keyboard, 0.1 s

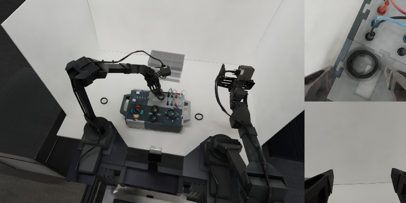R 353 603 584, 12 3 99, 99 6 -12, 67. L 37 831 641, 41 90 11, 26 0 -96, 61. Camera 976, 0 83 56, 100 0 0

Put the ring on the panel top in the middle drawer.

L> d1
